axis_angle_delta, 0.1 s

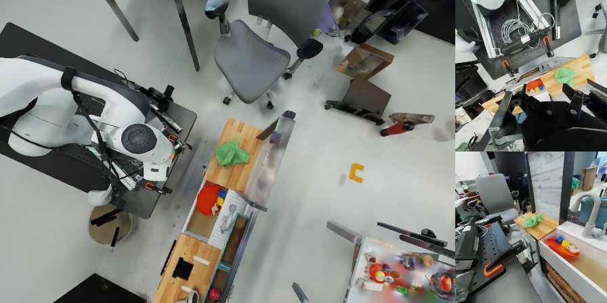R 388 60 390, -4 -6 -100, 40 92 -7, 86. Camera 614 91 1151, -6 12 -99, 90 44 0

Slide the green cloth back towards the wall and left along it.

position: 2.7 2.2 -2.6; rotation: -0.03 -0.32 -0.95 8.6
